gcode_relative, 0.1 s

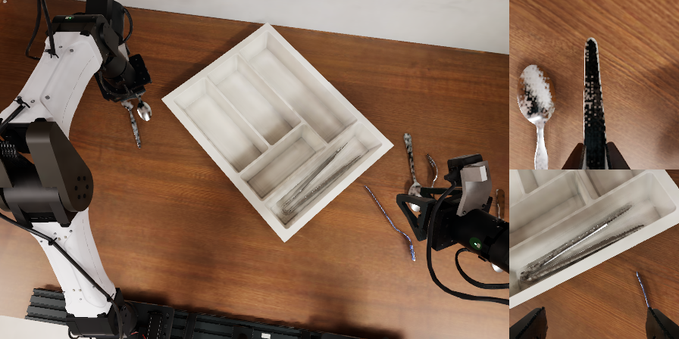R 292 -248 207, 51 47 -72, 42 -87 -27, 53. L 481 328 68, 12 3 -99, 54 -84 4, 11. Camera 152 6 747, 26 4 -96, 15 -99 0

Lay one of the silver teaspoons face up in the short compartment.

T1 G91 G1 X1.8 Y5.9 Z0.0 A0.6 B-1.6 C0.8 S53.6
T2 G91 G1 X-8.9 Y-8.7 Z4.7 A-2.5 B1.1 C1.1 S0.0
